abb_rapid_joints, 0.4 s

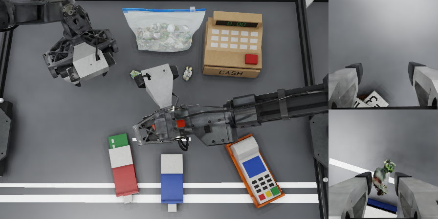R joints 1 25 5 -15 58 82, 28 -11 71, 22 10 -97, 32 -95 -2, 25. L joints 34 6 24 -17 67 103, 131 164 110, -28 -5 -96, -46 88 8, 53. Camera -158 -16 826, 28 1 -96, 0 -100 -1
T_ROB_R: MoveAbsJ [1.3,25.4,4.8,-15.2,57.6,81.6], vmax, fine, tool0;
T_ROB_R: g_MoveTo 25.4;
T_ROB_L: MoveAbsJ [33.7,6.5,24.2,-16.9,66.7,103.0], vmax, fine, tool0;
T_ROB_L: g_MoveTo 53.4;

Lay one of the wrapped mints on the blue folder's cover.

T_ROB_R: MoveAbsJ [8.8,27.1,1.7,-14.8,63.2,94.4], vmax, fine, tool0;
T_ROB_R: g_MoveTo 0.0;
T_ROB_L: MoveAbsJ [27.5,11.0,17.6,-8.5,65.1,87.7], vmax, fine, tool0;
T_ROB_L: g_MoveTo 53.1;
